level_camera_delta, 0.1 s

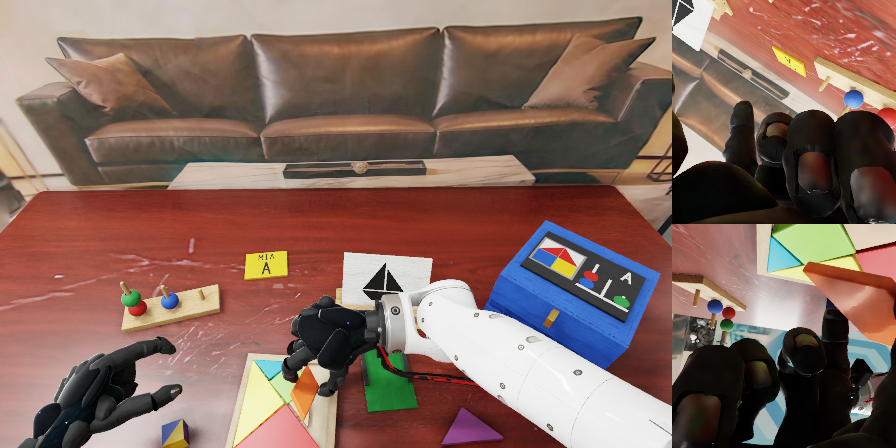R -42 549 242, -29 86 -41, 92 15 -35, 31, tips -56 -134 167, -28 -171 163, -30 -151 102, -14 -149 95, -3 -130 70. L -223 486 225, 87 30 39, -42 3 91, 49, tips -38 126 204, -19 177 195, -1 133 118, 2 131 100, 14 126 83. Camera 616, 0 68 73, 100 0 0

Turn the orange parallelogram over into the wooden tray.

R506506495515490492480t500500500i500500500 L500500500500500500503t500500500i500500500m500500500l500500500
